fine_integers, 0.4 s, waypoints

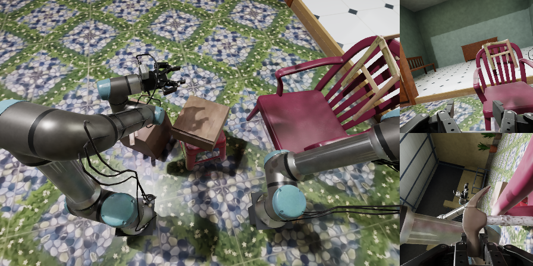R 152 -656 514, 23 97 7, 24 1 -97, 23. L 504 79 615, 34 -93 -14, -92 -31 -24, 62. Camera -114 32 1247, 47 -3 -88, -4 -100 1
15159,-65606,51430,-15097,-28,-3777,2276,50398,7893,61515,14839,-13315,15397,6160

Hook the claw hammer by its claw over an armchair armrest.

15324,-65904,51298,-14984,12,-3861,3,50387,7904,61513,14844,-13327,15383,6157
